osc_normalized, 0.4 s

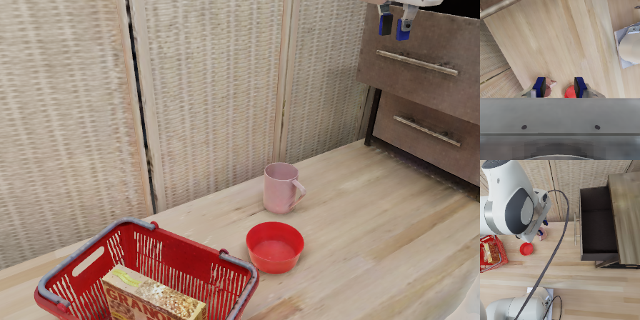R 361 -107 429, -6 -7 -100, -93 36 3, 43. Camera -77 514 566, 72 -47 -51, -55 -84 1

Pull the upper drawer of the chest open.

[0.145, -0.644, 0.205, 0.065, -0.035, 0.274, -0.04]
